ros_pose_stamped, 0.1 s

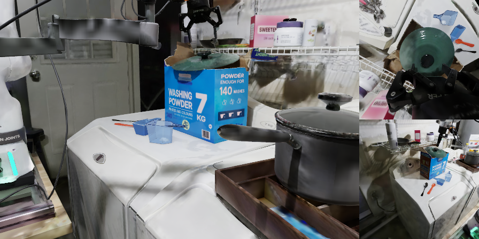R 634 -167 335, 24 1 -97, -64 75 -14, 83. Camera -10 -1000 307, 53 81 -24, 84 -55 0
pose: {position: {x: 0.6344, y: -0.1669, z: 0.3355}, orientation: {x: -0.350, y: 0.929, z: -0.035, w: 0.114}}
gripper: {position: 0.0830}

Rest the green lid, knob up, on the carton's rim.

pose: {position: {x: 0.6193, y: -0.1681, z: 0.3616}, orientation: {x: -0.350, y: 0.930, z: -0.032, w: 0.107}}
gripper: {position: 0.0826}
